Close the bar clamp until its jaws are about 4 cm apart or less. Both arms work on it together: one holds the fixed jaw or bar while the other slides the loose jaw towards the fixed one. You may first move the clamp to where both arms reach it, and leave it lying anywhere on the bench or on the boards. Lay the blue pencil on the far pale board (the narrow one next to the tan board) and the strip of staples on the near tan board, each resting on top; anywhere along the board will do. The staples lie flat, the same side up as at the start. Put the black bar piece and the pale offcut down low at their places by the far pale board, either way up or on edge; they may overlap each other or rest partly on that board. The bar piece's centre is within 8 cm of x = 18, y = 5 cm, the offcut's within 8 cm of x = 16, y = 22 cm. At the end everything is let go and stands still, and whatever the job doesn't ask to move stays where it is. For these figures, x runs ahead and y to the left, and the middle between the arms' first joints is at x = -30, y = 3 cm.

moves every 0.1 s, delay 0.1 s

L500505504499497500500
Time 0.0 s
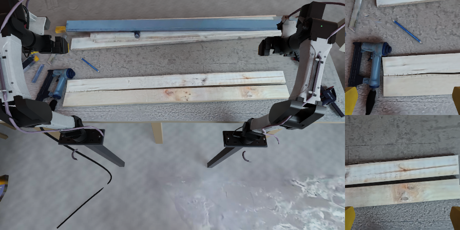C567 R608653392501588548600500498094 L384653390499588548600500502094

L500510509498495500500
L499525521495487499488
L499536532493480499488
L498550541490472498482
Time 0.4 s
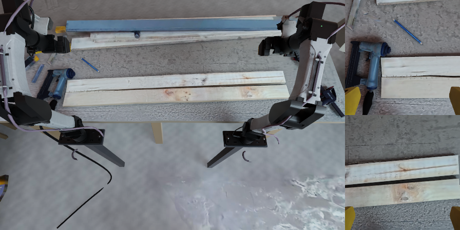C567 R608653392501588548600500498094 L385660396497590543600499509083

L497556546489465498487
L496559548489461497481
L496559549490460496487
L495555551492459496482
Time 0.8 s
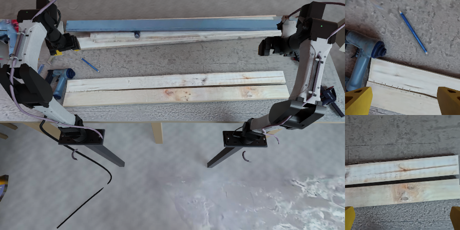C567 R608653392501588548600500498094 L385683411489597522592501540058

L496547555496460496487
L498541551499464496486
L500538545500469496492
L502532533502478498495
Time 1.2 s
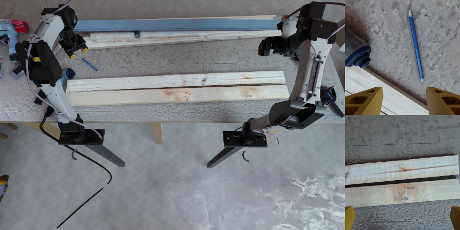C567 R608653392501588548600500498094 L384700423487599508574504567040

L503528524504485499500
L503518514504491500500
L503513507502495500500
L503511501
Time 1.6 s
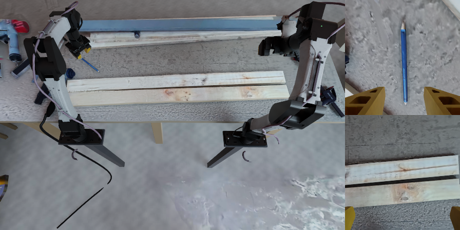C567 R608653392501588548600500498094 L384709430487599509563501578038

L503509501
L503506502
L503505502
L502505502
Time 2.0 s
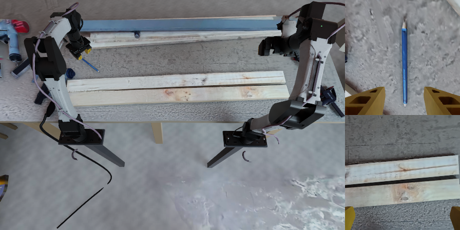C567 R608653392501588548600500498094 L384710430487599508562502578038

L502504502
L501503501
hold
hold
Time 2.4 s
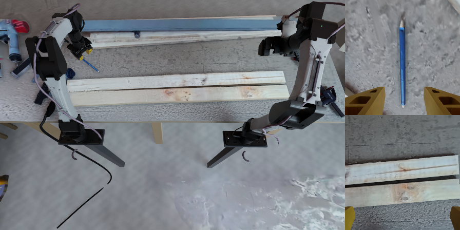C567 R608653392501588548600500498094 L385711431487599508562502578038

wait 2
L499505499
L500510498
L501522495
L502531493
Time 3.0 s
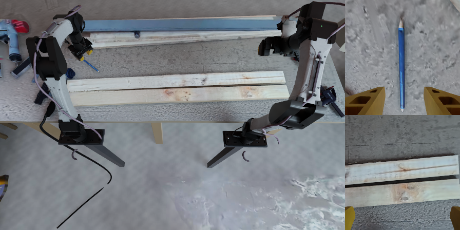C567 R608653392501588548600500498094 L385715431487599509562501578038

L502532492
L501529494
L500520497
L500514498
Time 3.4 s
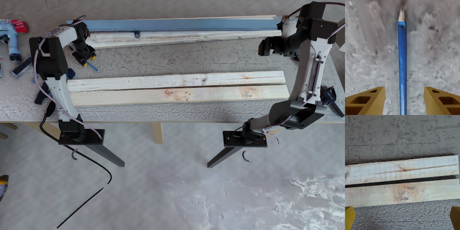C567 R608653392501588548600500498094 L386726429487599509562501578038

L500509498
L500507500
L499505499
L499503499
